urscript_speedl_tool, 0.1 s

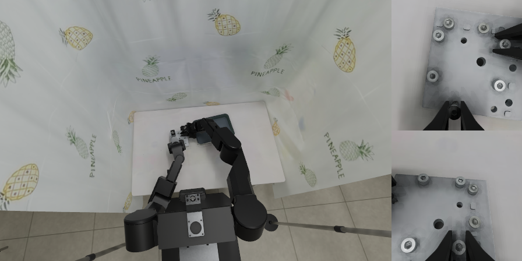R -112 1237 504, -79 61 -8, -17 -9 98, 13. L -145 1222 425, -13 89 44, 96 0 27, 11. Camera 1292, -1 92 40, 100 2 0

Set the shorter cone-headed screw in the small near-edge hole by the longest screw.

speedl(in_tool([-0.018, -0.005, -0.009, -0.02, 0.01, 0.01]), a=5) # right
rq_move(237) # right
speedl(in_tool([-0.006, -0.003, 0.012, 0.00, 0.00, 0.00]), a=5) # left
rq_move(241) # left
